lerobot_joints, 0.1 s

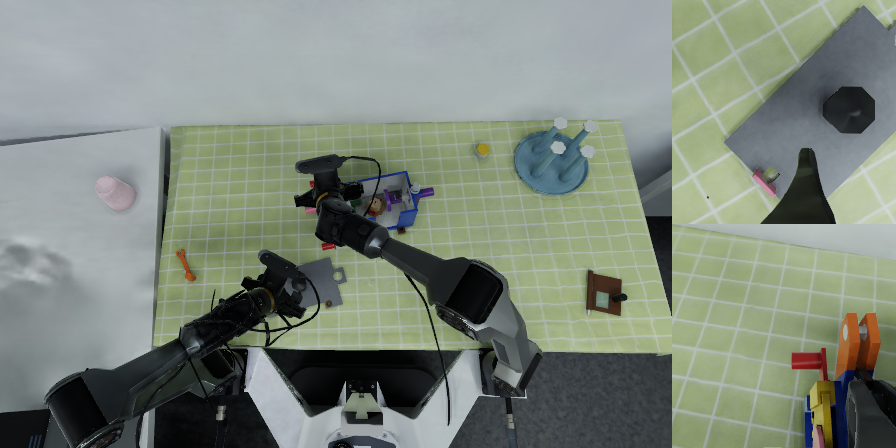R joints 56 117 -96 -41 47 65, 385 67 161, 66 12 -74, 19 -98 1, 5. L joints -49 60 -26 15 38 -31, 160 161 94, 33 -19 -92, -49 -87 0, 53. Camera -4 -1 999, 33 5 -94, 0 -100 -6
{"right_j1.pos": 55.9, "right_j2.pos": 117.2, "right_j3.pos": -96.1, "right_j4.pos": -40.7, "right_j5.pos": 46.8, "right_j6.pos": 64.7, "right_grip.pos": 5, "left_j1.pos": -49.1, "left_j2.pos": 60.4, "left_j3.pos": -25.8, "left_j4.pos": 14.5, "left_j5.pos": 37.9, "left_j6.pos": -31.3, "left_grip.pos": 53}

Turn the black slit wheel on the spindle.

{"right_j1.pos": 54.6, "right_j2.pos": 120.1, "right_j3.pos": -100.4, "right_j4.pos": -40.1, "right_j5.pos": 45.0, "right_j6.pos": 61.5, "right_grip.pos": 0, "left_j1.pos": -49.1, "left_j2.pos": 60.4, "left_j3.pos": -25.8, "left_j4.pos": 14.5, "left_j5.pos": 37.9, "left_j6.pos": -31.3, "left_grip.pos": 54}
